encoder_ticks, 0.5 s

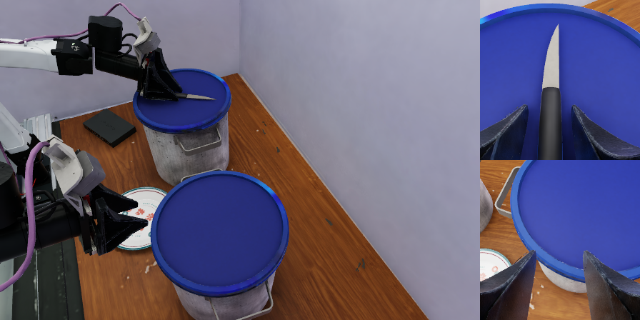R joints 36 53 65 -29 24 7, 278 -181 333, 95 18 -27, 19 -98 0, 40. L joints -9 84 70 -3 20 7, 445 186 270, 84 -48 -26, -50 -87 0, 35. Camera 319 -508 786, 26 60 -75, 92 -40 0
2462,2647,2785,1716,2318,2132,40,1945,3002,2844,2016,2280,2123,35

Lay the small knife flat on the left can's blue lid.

2462,2647,2785,1715,2318,2132,40,1960,2952,2913,1889,2294,2128,36
